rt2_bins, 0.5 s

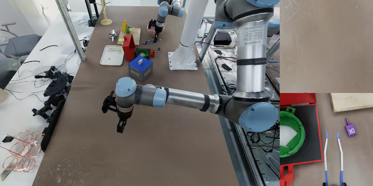R 260 -181 119, 13 -11 -99, -21 -97 8, 28. L 475 804 275, 11 5 -99, -21 -97 -7, 87. Camera 377 1125 1005, 2 -58 -81, -100 -3 0

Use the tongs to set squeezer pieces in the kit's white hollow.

0 94 69 97 130 81 146 173 128 128 128 128 128 128 1
